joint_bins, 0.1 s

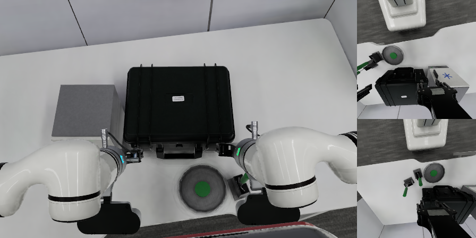R joints 54 95 -148 -114 34 93 -79, 325 -125 178, 43 -5 -90, 10 100 0, 49. L joints -56 -89 150 114 -34 -82 90, 337 122 178, 42 -4 -91, 10 100 0, 50. Camera 107 26 827, 42 -5 -91, -11 -99 0

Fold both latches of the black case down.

done
